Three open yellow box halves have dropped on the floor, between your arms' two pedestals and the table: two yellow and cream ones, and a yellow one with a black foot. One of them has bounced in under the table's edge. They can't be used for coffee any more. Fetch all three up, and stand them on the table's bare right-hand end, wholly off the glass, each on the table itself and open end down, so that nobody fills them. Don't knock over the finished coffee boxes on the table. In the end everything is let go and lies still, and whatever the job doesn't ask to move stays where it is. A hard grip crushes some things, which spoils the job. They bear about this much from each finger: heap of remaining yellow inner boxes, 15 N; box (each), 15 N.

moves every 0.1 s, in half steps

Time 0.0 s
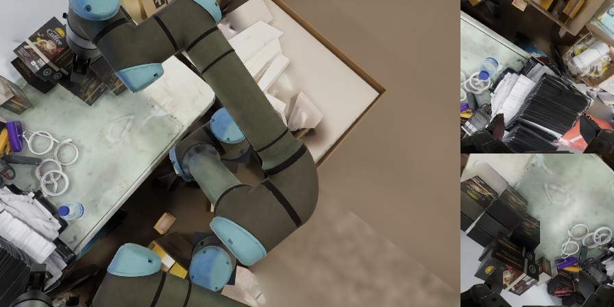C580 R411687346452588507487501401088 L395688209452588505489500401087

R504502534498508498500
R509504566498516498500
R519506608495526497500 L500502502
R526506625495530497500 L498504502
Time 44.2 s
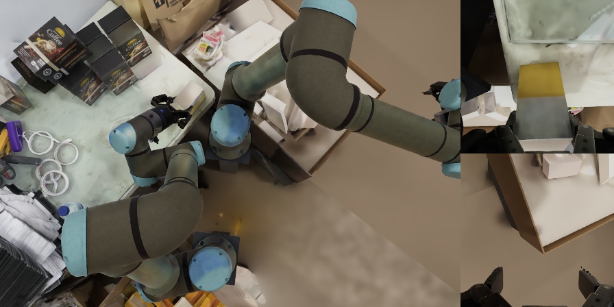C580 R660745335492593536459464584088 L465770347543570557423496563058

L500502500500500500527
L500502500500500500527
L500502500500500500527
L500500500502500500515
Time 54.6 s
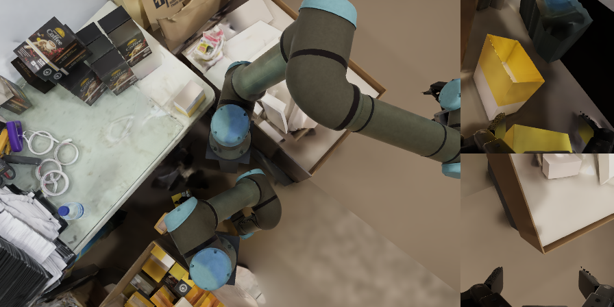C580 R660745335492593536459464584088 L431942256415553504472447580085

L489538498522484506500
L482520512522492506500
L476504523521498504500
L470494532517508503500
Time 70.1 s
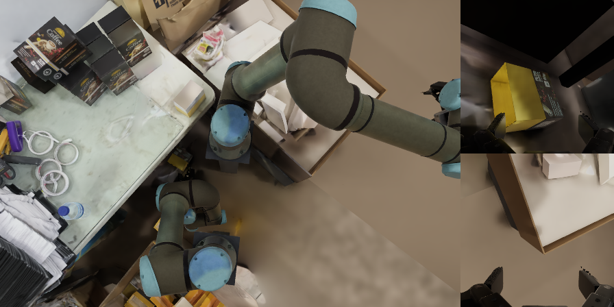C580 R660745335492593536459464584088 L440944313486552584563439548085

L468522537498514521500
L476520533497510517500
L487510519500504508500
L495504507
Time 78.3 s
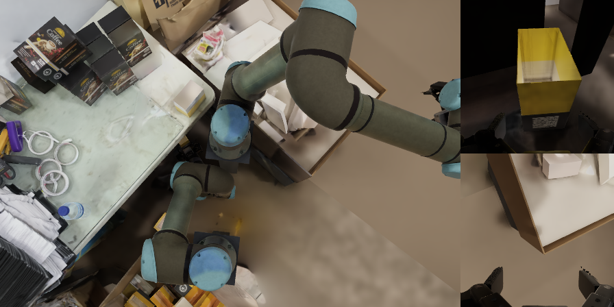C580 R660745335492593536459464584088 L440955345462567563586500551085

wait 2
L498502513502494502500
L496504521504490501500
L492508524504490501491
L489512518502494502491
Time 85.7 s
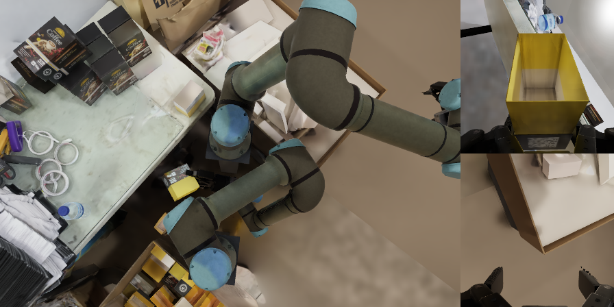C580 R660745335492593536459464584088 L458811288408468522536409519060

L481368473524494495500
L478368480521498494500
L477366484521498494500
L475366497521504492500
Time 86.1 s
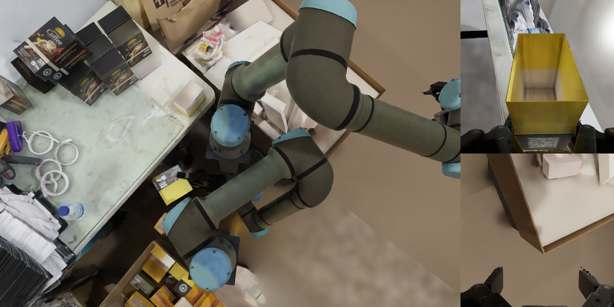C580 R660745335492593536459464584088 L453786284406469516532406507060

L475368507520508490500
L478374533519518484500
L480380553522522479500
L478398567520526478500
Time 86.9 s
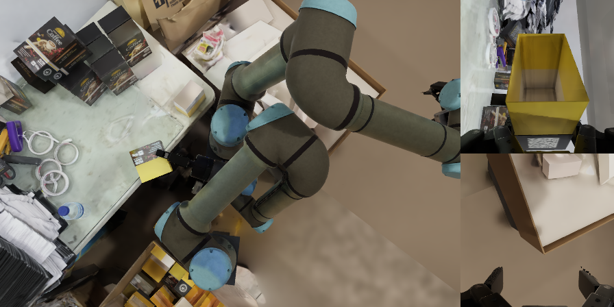C580 R660745335492593536459464584088 L445752301407484532512402485060

L493490507
hold
hold
hold
L485488517497504496500
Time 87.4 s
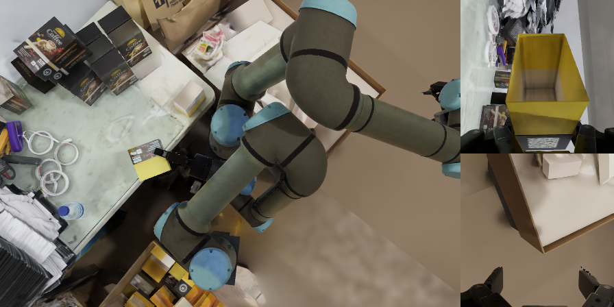C580 R660745335492593536459464584088 L444752301407485533511402485060

L468478535495510495500
L454478560486520490500
L455490574482526489500
L468508586477532486500
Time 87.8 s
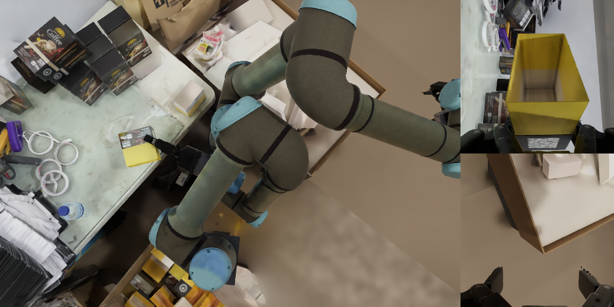C580 R660745335492593536459464584088 L437749313411494546504400493060

L481522589479534484500
L497534588478538480500
L499542582477536476500
L503540581477536474500
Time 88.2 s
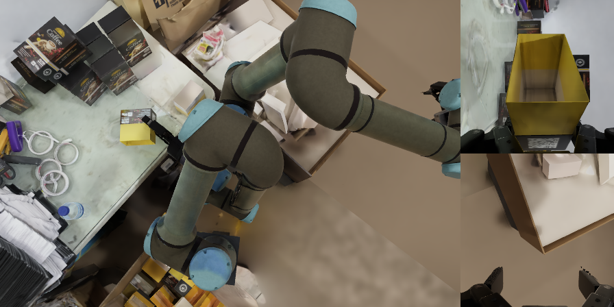C580 R660745335492593536459464584088 L436755329425513565491401509060

L499540580476534472500
L494532573477530468500
L489526567479526465500
L489512557481526463500
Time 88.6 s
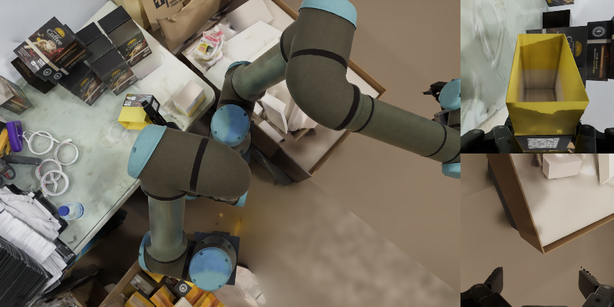C580 R660745335492593536459464584088 L435761342444537574474407527060

L491504551482526461500
L497492539484526458500
L501488535483524456500
L503484524483524454500
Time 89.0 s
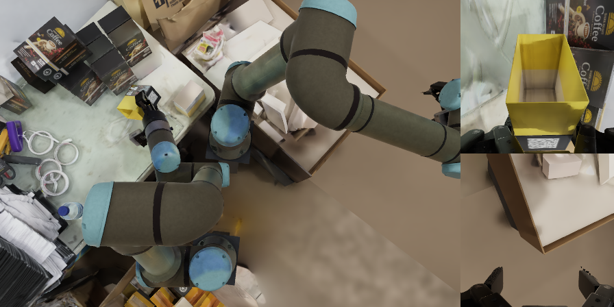C580 R660745335492593536459464584088 L434761349470558576456421543060

L501482518481522453500
L494480503478518449500
L489480496476514450500
L479482476475508446500
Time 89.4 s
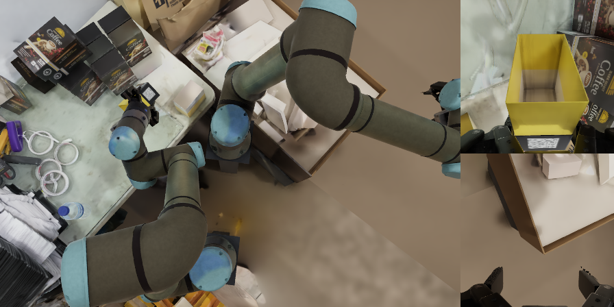C580 R660745335492593536459464584088 L434758350496572569442442557060

L477486464473504446500
L475490446473500442500
L480492439474498442500
L482504438480494447500
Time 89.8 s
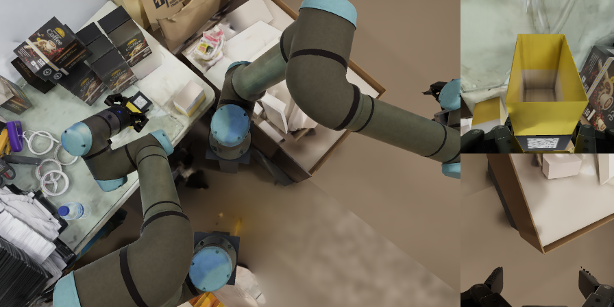C580 R660745335492593536459464584088 L429757339528579555426481565060

L485514446483492452500
L491530465488494470500
L494534481492496481500
L499538494497498494500
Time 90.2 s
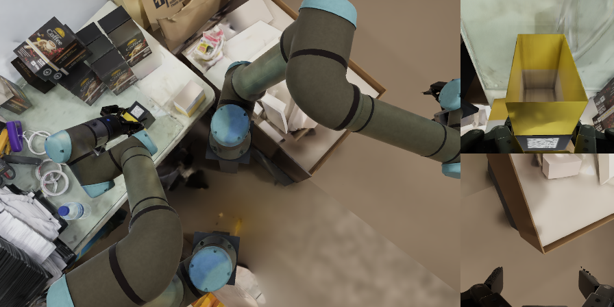C580 R660745335492593536459464584088 L428762333541576550422500563060

L500536498
L500534500
L500534500
L500524500
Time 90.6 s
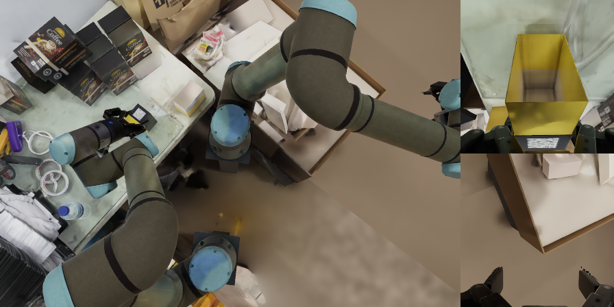C580 R660745335492593536459464584088 L428767333541576550422501563060

L500512500
hold
hold
hold
L500502500500500500518
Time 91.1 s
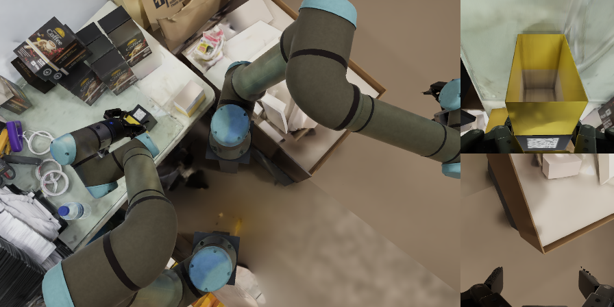C580 R660745335492593536459464584088 L428768333541576550422501563060

L500502500500500500517
L500500500500500500517
L500500500500500500505
hold
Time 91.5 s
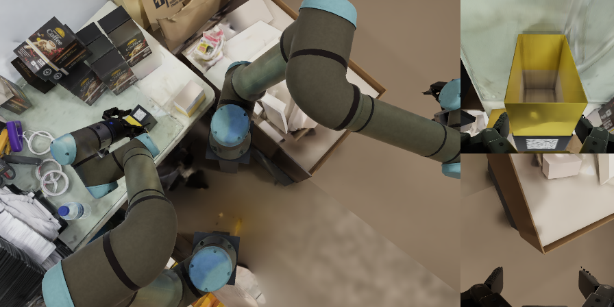C580 R660745335492593536459464584088 L428768333541576550422501562078

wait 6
L500498500489500508500
L500496500479500516500
L498490502461500532500
L498490502453500540500
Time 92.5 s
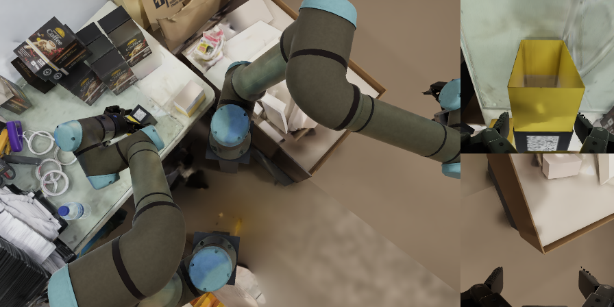C580 R660745335492593536459464584088 L428768333531588536422502562078

L498490502442500548500
L498492500438500551500
L498496502435500553500
L498498502433500554500
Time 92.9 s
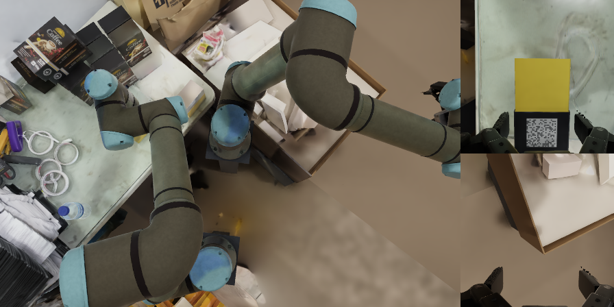C580 R660745335492593536459464584088 L428767333499600497421501562078

L498506500433500552500
L498508500437500551500
L498510500447500543500
L500510502454500537500
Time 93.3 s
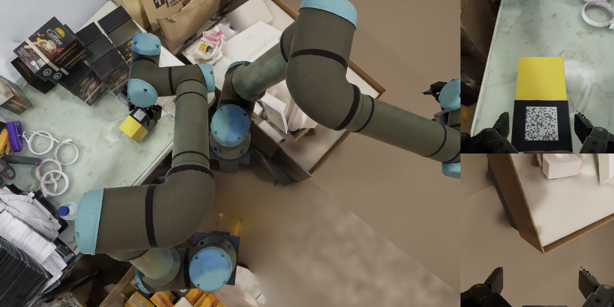C580 R660745335492593536459464584088 L427769332470587460421501561078

L500508502468500526500
L500506502477500519500
L498502500489500508500
L500502502494500503500
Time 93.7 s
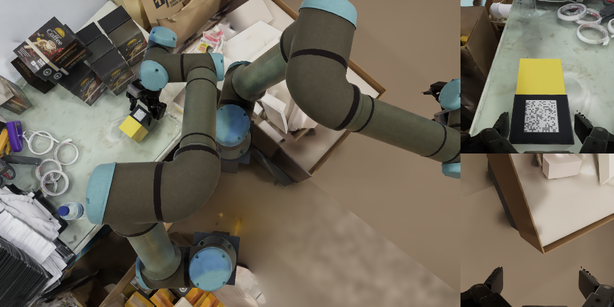C580 R660745335492593536459464584088 L427769333461577449421500561078

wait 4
L500500500500502500500
L502500498500506502500
L502500498500506502482
L502496498502504500482
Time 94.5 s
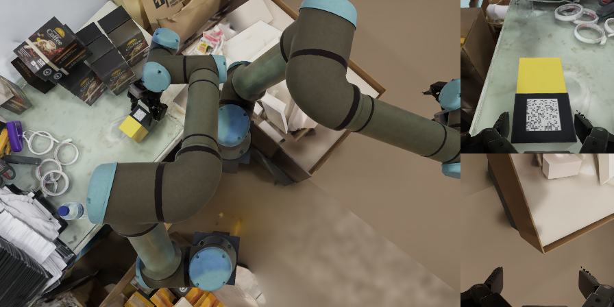C580 R660745335492593536459464584088 L428770333459576450423500563070

L500498500502500500483
hold
hold
hold
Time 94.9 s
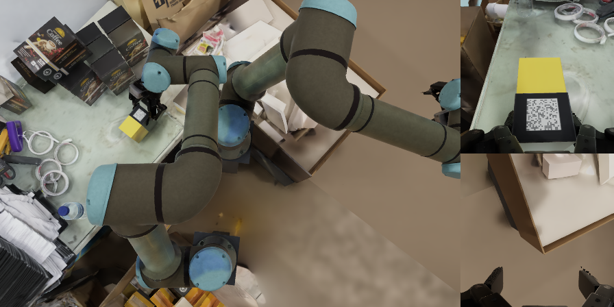C580 R660745335492593536459464584087 L428770333459577451423499563060

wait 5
L500494500
L500490500
L500488500
L500488502
L500492502
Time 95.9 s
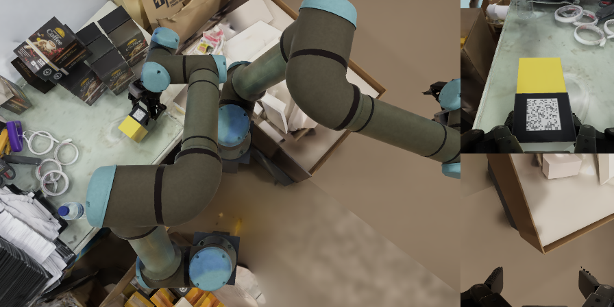C580 R660745335492593536459464584087 L428768332459577450423500563060

L500494502
hold
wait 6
L500480502
L501458504502500498500
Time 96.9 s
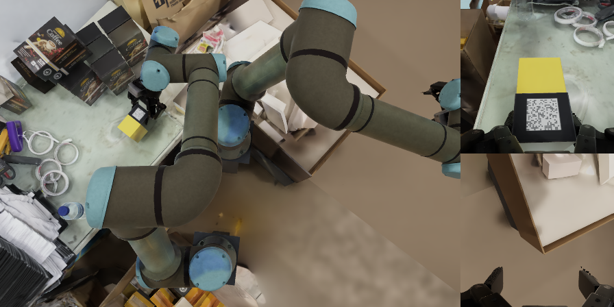C580 R660745335492593536459464584087 L428765333459577451423499563060

L512440520516494489500
L521438537528488478500
L537452566548484466500
L545466587559484458500
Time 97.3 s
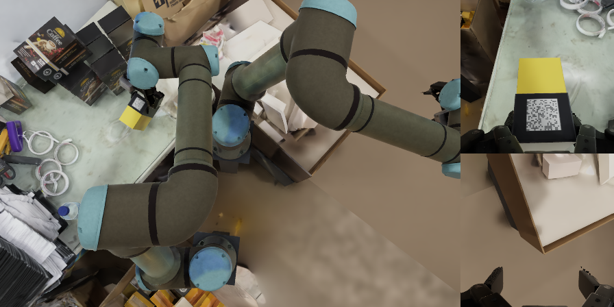C580 R660745335492593536459464584087 L431756339471588462419499558060

L555480604566488453500
L557484607565492449500
L558488599565498449500
L554488589565502449500
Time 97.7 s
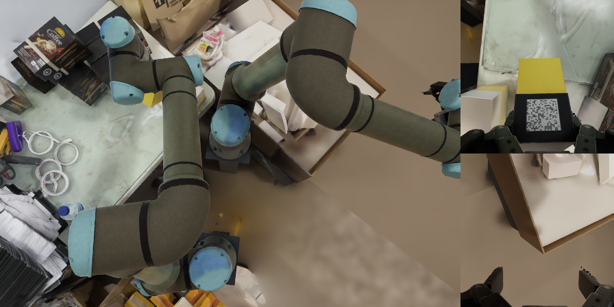C580 R660745335492593536459464584087 L443752361508599508415502553060

L544488569562506453500
L537488554559510456500
L523496526556510463500
L516502507552512465500
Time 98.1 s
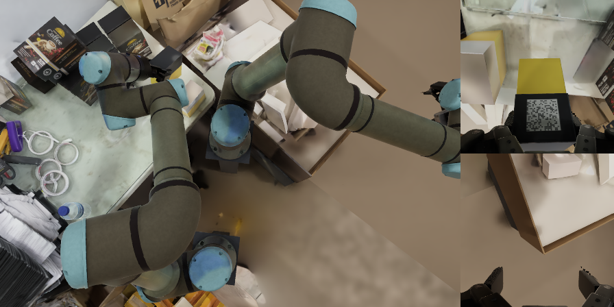C580 R660745335492593536459464584087 L449750370535583543420503559060

L502522481545510471500
L496536468540510476500
L492560461527504483500
L494570460518504486500
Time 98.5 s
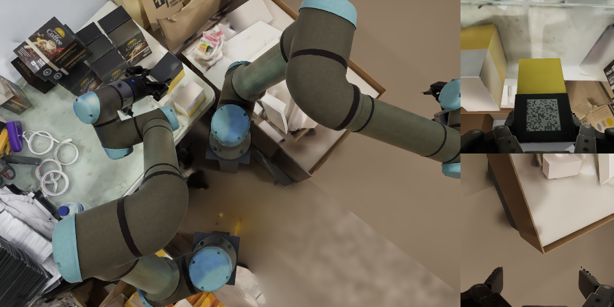C580 R660745335492593536459464584087 L449756365548565559423500563060

L499566474507502493500
L501554484
L503542493
L501540496
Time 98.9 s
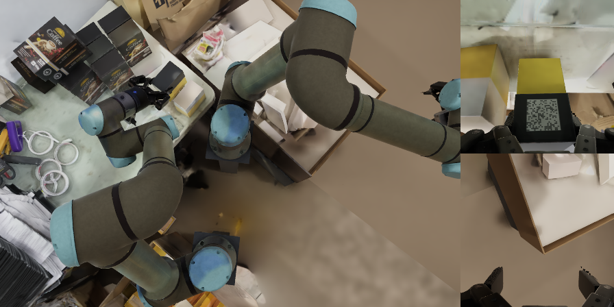C580 R660745335492593536459464584087 L449765362550563560423500564060

L500536498
L500536498
L502524498
L502514498
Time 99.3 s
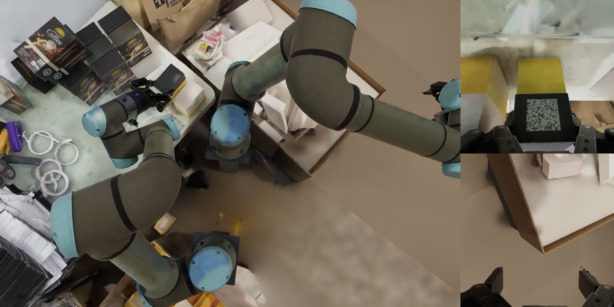C580 R660745335492593536459464584087 L449769362550563560423500564060

L502506498
L502506498
L502506498
hold
hold
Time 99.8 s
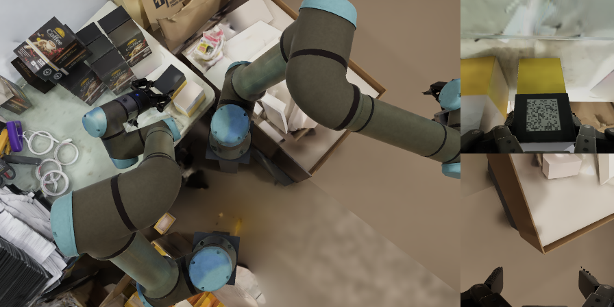C580 R660745335492593536459464584087 L449770362550563560423500564060

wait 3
L500500500500500500507
L500500500500500500507
L500500500500500500507
hold
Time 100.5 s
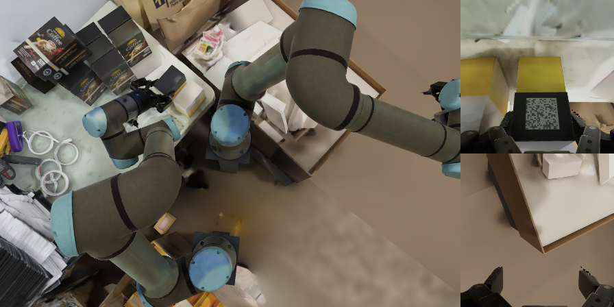C580 R660745335492593536459464584087 L449770362550563560423500564067

hold
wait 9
L492488489
L484476481
L477464474
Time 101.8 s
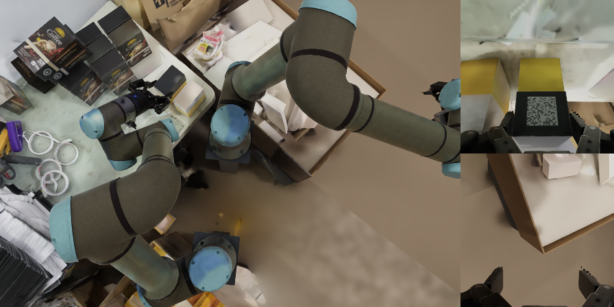C580 R660745335492593536459464584087 L447768359550563559423500564067

L477462474
L468466472503498506500
L461470469504498509500
L448494473508498531500
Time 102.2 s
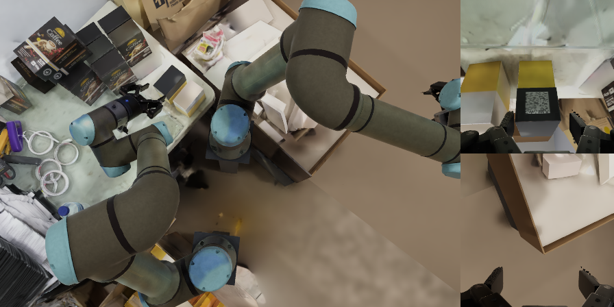C580 R660745335492593536459464584087 L441763354546564561423496563067

L441512479513498546500
L446528494519500568500
L456532506523502577500
L472520516527502585517
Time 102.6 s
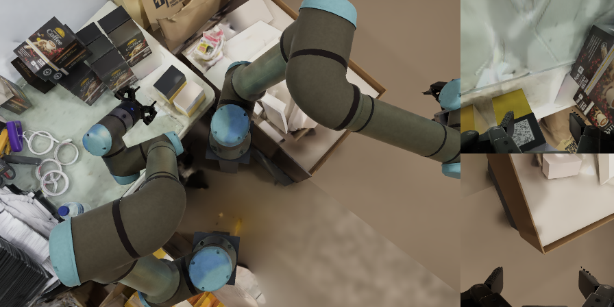C580 R660745335492593536459464584087 L432768353517570569433456560067

L478506514528500584517
L491490506528496580517
L497486496525494577505
L512482488522494569500
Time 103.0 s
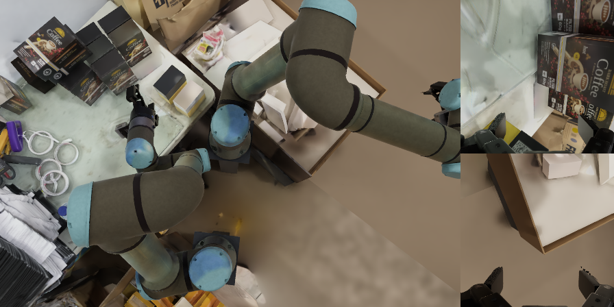C580 R660745335492593536459464584087 L430766354482556581465420548084

L519482484519494566500
L532480477514492564500
L537478472514490564500
L541474458512486561500
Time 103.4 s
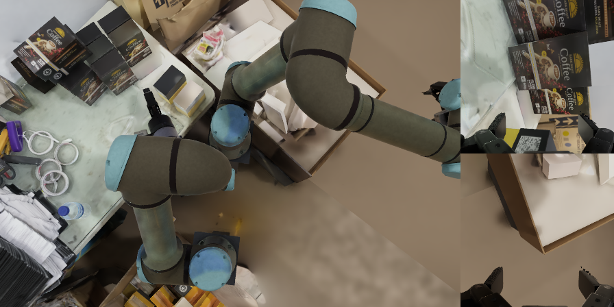C580 R660745335492593536459464584087 L436762350458535584499408538084

L537474448511484555500
L530470433509478547500
L524470424510474543500
L512474416511468535500
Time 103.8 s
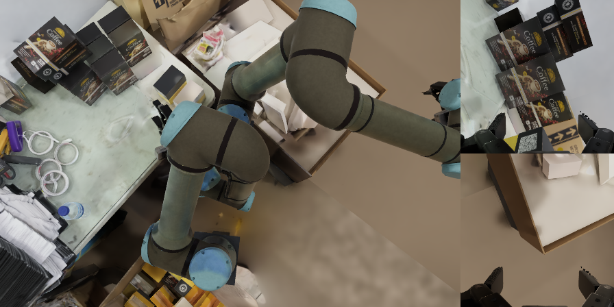C580 R660745335492593536459464584087 L441757339441516579520408534084

L504478416510466529500
L495486409508460519500
L494494403507456515500
L499500411507460513500
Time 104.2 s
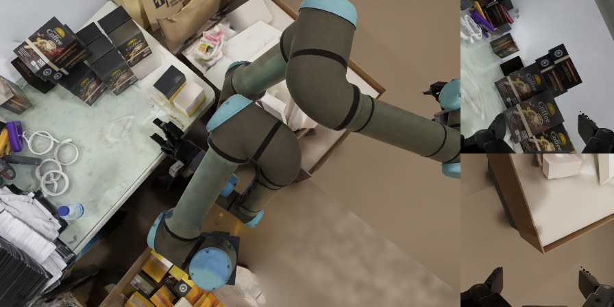C580 R660745335492593536459464584087 L440754320419500559526410534084

L504512438501474506500
L512526435498472500500
L516544426496470503500
L524560416495466505500
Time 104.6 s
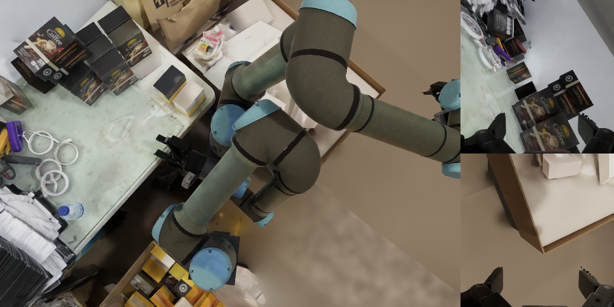C580 R660745335492593536459464584087 L443760307410498543521411540084

L518586415487468507500
L509600411483468507500
L501628410475468507500
L498644415473470505500
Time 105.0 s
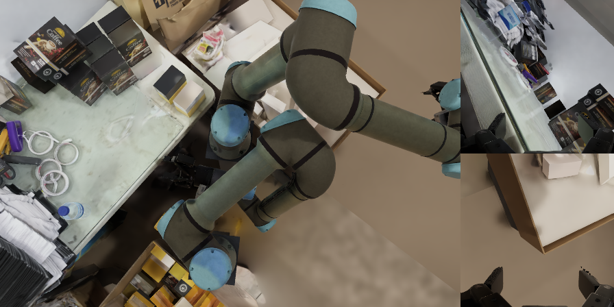C580 R660745335492593536459464584087 L444780290403498524515417554084

L505660442472478503500
L512666467474486501500
L524672495475498497500
L528674507475504495500
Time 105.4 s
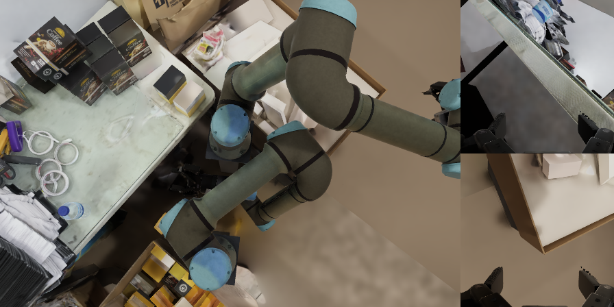C580 R660745335492593536459464584087 L447811285401501516511428568084

L534674518473510497500
L533674522473512497500
L529674523471514499500
L525676522473516497500
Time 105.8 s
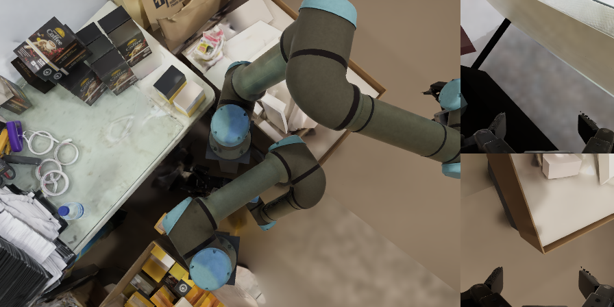C580 R660745335492593536459464584087 L452843288403506523515440579084

L511674514472516501500
L500672508472516501500
L479650496471512506500
L465632488473508505500
